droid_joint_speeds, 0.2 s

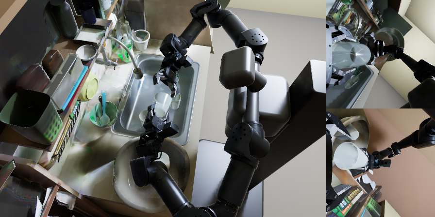R joints -88 -58 109 -113 -30 -37 8, 360 12 444, 0 100 0, 69 0 72, 107. L joints -44 69 -57 -113 32 -33 -40, 363 81 424, -2 -99 -13, -70 11 -71, 69. Camera 237 624 1336, 11 -51 -85, -98 -21 0

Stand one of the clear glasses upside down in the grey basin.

[0.00, 0.00, 0.00, 0.00, 0.00, 0.00, 0.00, 0.00, -0.24, 0.15, 0.01, 0.00, -0.10, 0.27, -0.51, 0.51]
